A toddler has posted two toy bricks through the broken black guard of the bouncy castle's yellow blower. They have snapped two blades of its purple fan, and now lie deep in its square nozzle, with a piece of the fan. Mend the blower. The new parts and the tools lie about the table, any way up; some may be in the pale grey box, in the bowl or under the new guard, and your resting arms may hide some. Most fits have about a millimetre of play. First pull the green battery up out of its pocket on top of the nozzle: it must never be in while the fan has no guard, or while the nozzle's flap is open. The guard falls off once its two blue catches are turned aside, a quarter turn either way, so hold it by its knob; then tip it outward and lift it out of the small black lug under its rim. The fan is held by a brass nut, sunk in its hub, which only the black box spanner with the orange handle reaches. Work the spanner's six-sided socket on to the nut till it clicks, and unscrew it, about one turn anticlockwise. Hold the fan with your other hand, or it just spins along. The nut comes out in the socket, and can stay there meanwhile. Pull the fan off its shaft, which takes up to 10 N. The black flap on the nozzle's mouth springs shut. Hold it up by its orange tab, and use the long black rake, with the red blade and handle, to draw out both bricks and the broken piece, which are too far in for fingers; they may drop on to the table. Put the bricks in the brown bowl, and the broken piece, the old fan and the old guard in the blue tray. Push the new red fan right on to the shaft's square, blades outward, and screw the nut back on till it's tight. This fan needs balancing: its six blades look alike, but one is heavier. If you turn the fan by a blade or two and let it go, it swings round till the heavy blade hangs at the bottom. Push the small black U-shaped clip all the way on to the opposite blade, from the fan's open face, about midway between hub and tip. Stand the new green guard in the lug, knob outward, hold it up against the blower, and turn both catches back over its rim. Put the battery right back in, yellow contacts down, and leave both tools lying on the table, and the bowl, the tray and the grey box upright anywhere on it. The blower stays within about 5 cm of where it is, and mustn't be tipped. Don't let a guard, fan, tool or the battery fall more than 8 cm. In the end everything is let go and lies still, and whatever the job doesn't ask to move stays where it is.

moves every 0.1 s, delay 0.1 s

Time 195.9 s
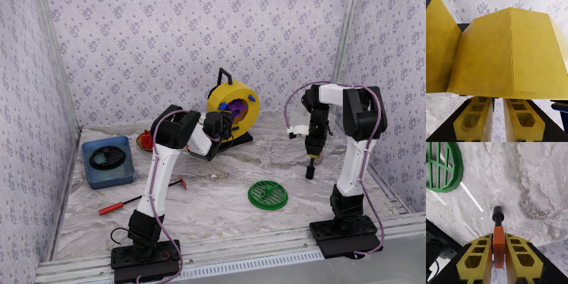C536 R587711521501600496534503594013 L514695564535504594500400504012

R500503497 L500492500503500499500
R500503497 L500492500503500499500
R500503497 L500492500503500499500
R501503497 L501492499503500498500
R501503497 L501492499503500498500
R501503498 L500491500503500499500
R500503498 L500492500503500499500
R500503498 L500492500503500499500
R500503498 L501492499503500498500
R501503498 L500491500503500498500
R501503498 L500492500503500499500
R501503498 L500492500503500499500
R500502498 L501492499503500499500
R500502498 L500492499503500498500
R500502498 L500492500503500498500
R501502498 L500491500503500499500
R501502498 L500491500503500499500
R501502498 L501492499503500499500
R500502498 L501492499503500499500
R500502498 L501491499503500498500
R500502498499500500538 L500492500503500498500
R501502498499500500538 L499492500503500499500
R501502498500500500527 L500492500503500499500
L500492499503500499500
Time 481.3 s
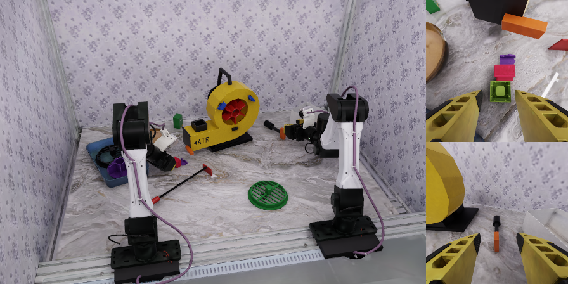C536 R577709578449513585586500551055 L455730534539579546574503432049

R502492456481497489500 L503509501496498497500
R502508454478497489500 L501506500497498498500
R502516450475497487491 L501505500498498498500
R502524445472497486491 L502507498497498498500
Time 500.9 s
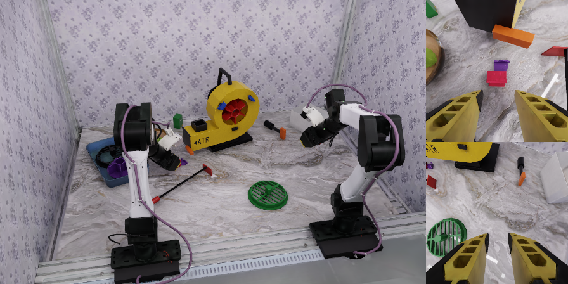C536 R581701530463579548581501559028 L459730533539580546574503433048

L503499514499498498500
L502497514500498498500
L502497514500498497500
L503500513499497497500
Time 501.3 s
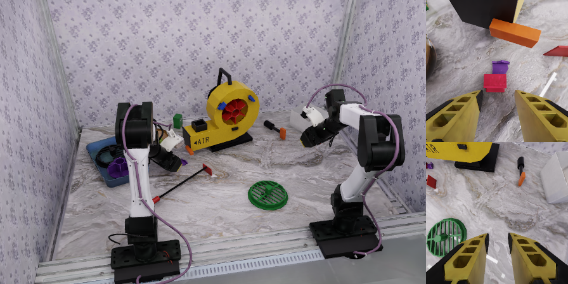C536 R581701530463579548581501559028 L460732535539580545574502432048

L504501513498497497500
L504499512499498497500
L503496512500498498500
L501495510500497498500
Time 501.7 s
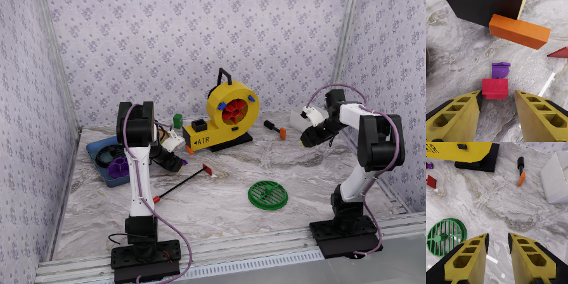C536 R581701530463579548581501559028 L461734536540581543574500432048

L501495509500497498500
L500495509500497498500
L500495509500497498500
L499495509500498498500
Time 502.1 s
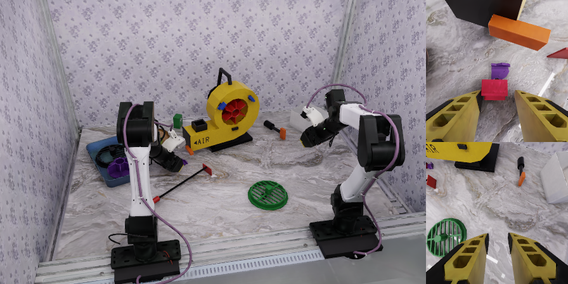C536 R581701530463579548581501559028 L461734536540581543574500433048

L499495509500498498500
L499495509500498498500
L500494509500498498500
L500495508500498498500
L500496506
L500498503499498498500
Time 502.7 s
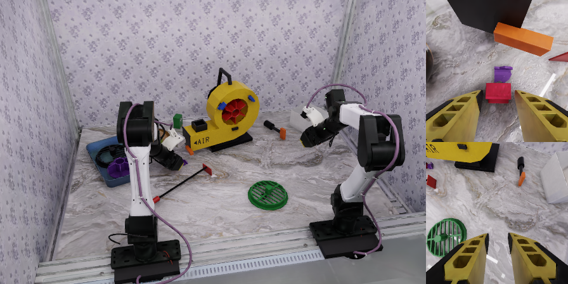C536 R581701530463579548581501559028 L461733537540580544574500433048

L500498503499498498500
L500498503
L500498503
L500498503
L500498503
L500498502
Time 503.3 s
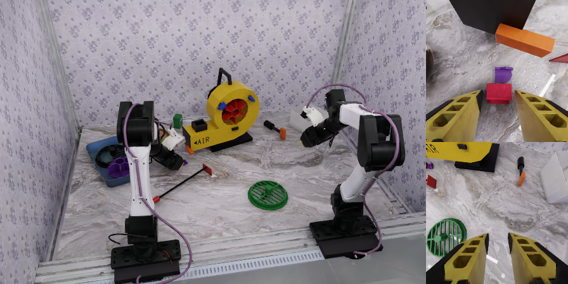C536 R581701530463579548581501559028 L461733538540580544575500433048

hold
L501500498
L501501497
L501501497
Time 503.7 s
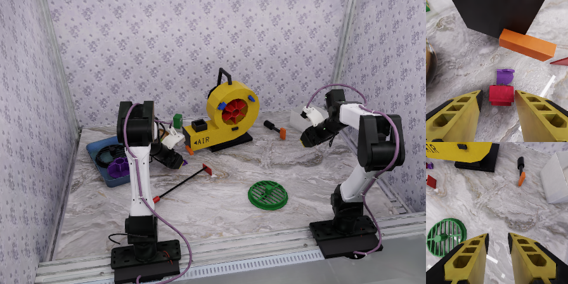C536 R581701530463579548581501559028 L461732539540580545575500434048

L502501497
L502501497
L501501497
L502504498
L503507498498501500500
L503507498
L502504499
L502500499
L502499500
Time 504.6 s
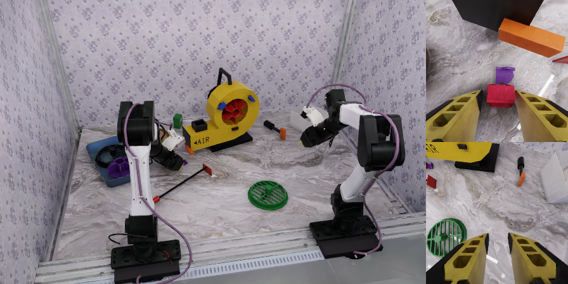C536 R581701530463579548581501559028 L461734538540581543575498434048

L502499500
L502499500
L502499500
L502499500
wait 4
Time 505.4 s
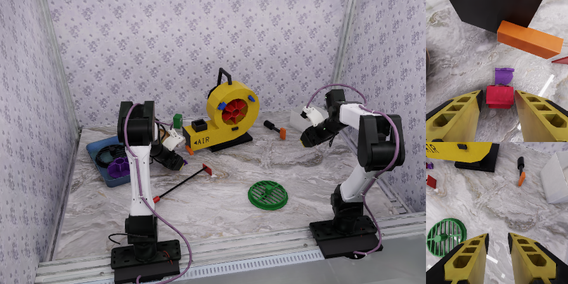C536 R581701530463579548581501559028 L462734538540581543575498434048

hold
L500500499500501500494
L500500499500501500494
L500500499500501500489
L500500499500501500489
L500500499500501500489
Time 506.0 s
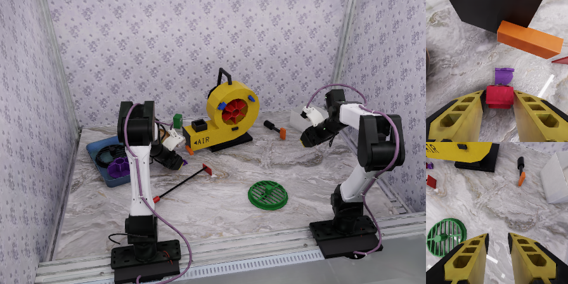C536 R581701530463579548581501559028 L462734538540581543575498434034

L500500499500501500489
L500500499500501500489
L500500499500501500494
L500500499500501500494
